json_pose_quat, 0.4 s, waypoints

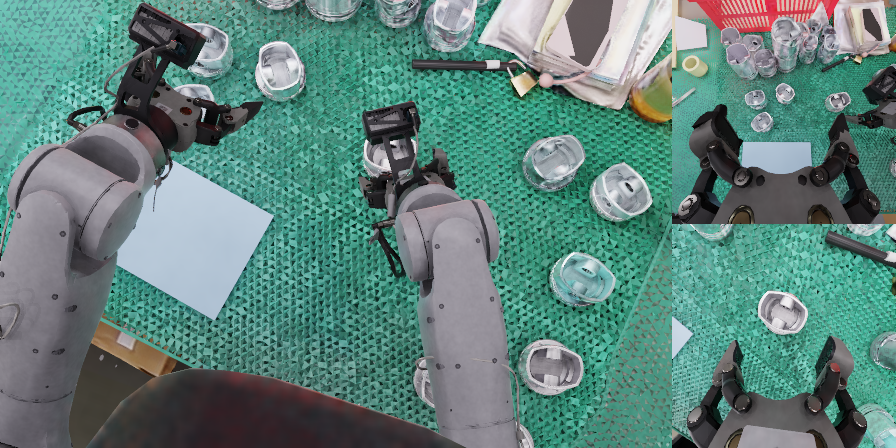R 481 7 81, 46 31 -83, 55 -83 0, 106. L 460 249 279, 81 -11 -57, -15 -99 -2, 121. Camera 203 3 1075, 18 6 -98, 34 -94 0
{"right": {"position": [0.481, 0.007, 0.081], "rotation": [0.084, -0.917, -0.277, -0.276], "gripper": 0.106}, "left": {"position": [0.460, 0.249, 0.279], "rotation": [0.023, 0.884, -0.071, 0.461], "gripper": 0.121}}

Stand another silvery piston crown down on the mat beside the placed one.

{"right": {"position": [0.352, -0.078, 0.088], "rotation": [0.102, -0.892, -0.351, -0.267], "gripper": 0.108}}
